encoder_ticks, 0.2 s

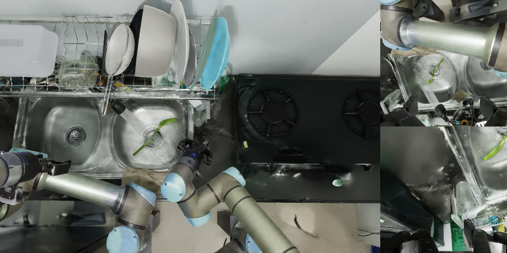R joints 124 -99 134 -149 -127 56, 369 -30 205, 60 -30 -74, 47 88 2, 47. L joints -18 -160 75 -12 -75 -95, 265 411 458, 22 -17 -96, 21 97 -13, 87. Camera 179 29 1295, 23 -1 -97, 1 -100 2
3459,919,3576,351,606,2684,47,1845,225,2905,1911,1196,968,87

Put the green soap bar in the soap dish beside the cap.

3332,800,3634,404,662,2652,46,1845,225,2905,1911,1196,968,87
